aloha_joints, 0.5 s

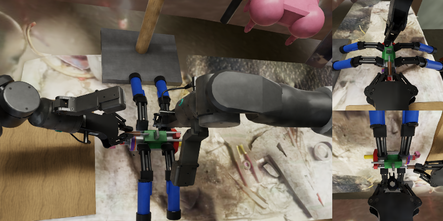R joints 100 18 -100 -100 -9 -4 79, 398 0 144, 26 1 -96, 3 100 2, 26. L joints -79 58 105 -92 -59 -5 -49, 394 81 99, -1 -87 -50, -100 1 -1, 11. Camera 154 193 707, 43 -30 -85, -11 -95 28
[-1.373, 1.007, 1.826, -1.613, -1.026, -0.094, -0.847, 0.15, 1.741, 0.306, -1.738, -1.751, -0.153, -0.073, 1.375, 0.36]

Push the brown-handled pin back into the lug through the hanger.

[-1.373, 1.007, 1.826, -1.613, -1.026, -0.094, -0.847, 0.00, 1.792, 0.258, -1.787, -1.743, -0.111, -0.050, 1.351, 0.00]
